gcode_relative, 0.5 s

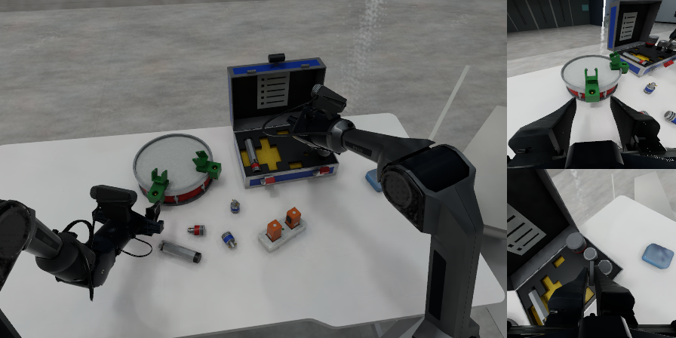R 500 -217 118, 60 -30 -74, -62 -76 -19, 8. L 355 196 88, 87 -27 -41, -30 -95 0, 57. Camera -107 13 723, 65 -8 -76, -10 -99 2

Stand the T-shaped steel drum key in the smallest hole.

T1 G91 G1 X-0.3 Y0.2 Z-1.3 A0.0 B0.0 C0.0 S0.0
T2 G91 G1 X0.0 Y0.0 Z0.0 A0.0 B0.0 C0.0 S57.0
